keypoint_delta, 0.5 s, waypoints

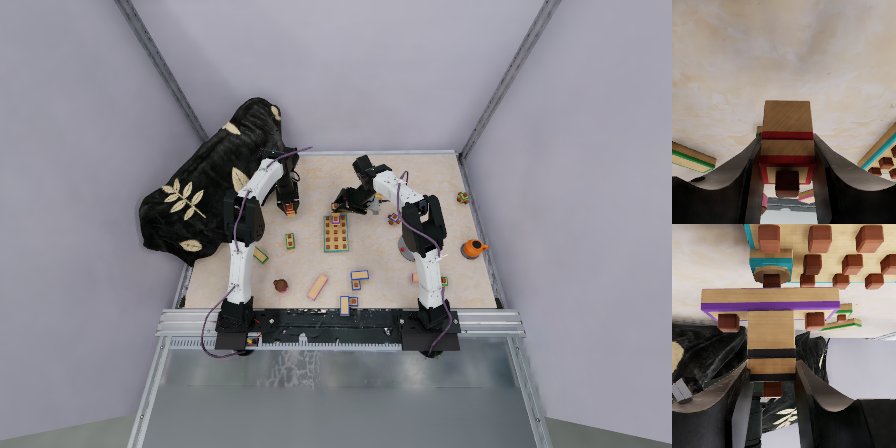R -14 875 552, -52 85 -1, 3 0 -100, 31. L -200 912 561, -1 100 -3, 99 1 15, 31. Camera 979, -2 88 48, 100 2 0

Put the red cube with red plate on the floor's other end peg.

R498517503502501458501499520 L500500500469500495531501505
